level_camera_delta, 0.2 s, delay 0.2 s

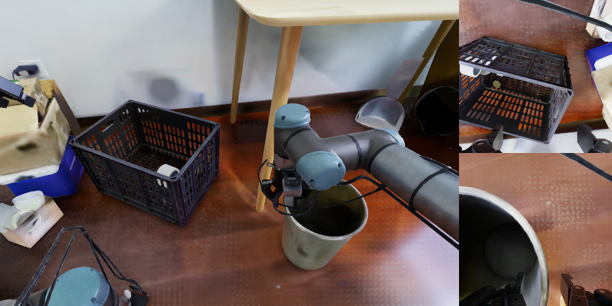R 169 602 441, 11 99 -1, -99 11 8, 47. L -532 326 542, 25 84 47, -96 17 22, 88. Camera 850, 0 67 74, 100 0 0

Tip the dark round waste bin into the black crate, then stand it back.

R493442500500499501501 L500500500
